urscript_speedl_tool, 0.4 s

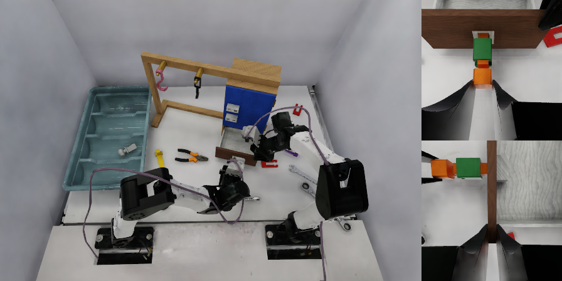R 189 852 455, -61 78 16, 25 0 97, 10. L 96 879 398, 24 34 91, 97 0 -26, 23. Camera 942, 1 85 53, 100 -1 0

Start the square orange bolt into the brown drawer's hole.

speedl(in_tool([0.000, 0.000, 0.000, 0.00, 0.00, 0.00]), a=5) # right
rq_move(255) # right
speedl(in_tool([0.002, -0.001, 0.011, 0.00, 0.00, 0.00]), a=5) # left
rq_move(255) # left
